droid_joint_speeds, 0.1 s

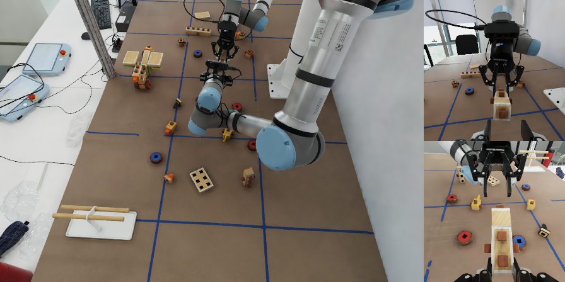R joints 23 -55 91 -38 103 3, 380 71 163, 16 69 -71, 98 -16 7, 32. L joints -42 -111 -76 -205 -132 -14, 393 199 210, -11 -91 -39, -99 15 -7, 45. Camera 385 1124 1007, 2 -57 -82, -100 -4 0

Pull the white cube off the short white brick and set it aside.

[0.00, 0.00, 0.00, 0.00, 0.00, 0.01, 1.00, 0.01, -0.02, 0.00, 0.02, 0.01, 0.01, 0.48]
